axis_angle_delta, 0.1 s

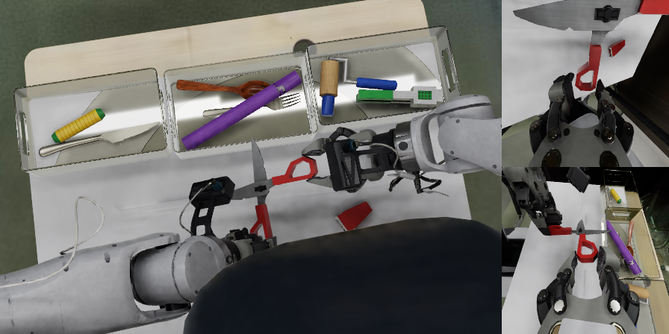R 321 -82 170, 2 87 -49, 100 2 7, 37. L 214 14 112, 11 -50 -86, 0 -87 50, 37. Camera 187 34 1117, 16 -2 -99, -15 -99 0

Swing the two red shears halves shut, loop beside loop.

right position: -0.7 -0.1 -0.1; rotation: 0.09 -0.45 -0.89 4.6; gripper: 0.0
left position: -0.1 -0.4 0.2; rotation: -0.16 0.35 0.93 3.3; gripper: 0.0
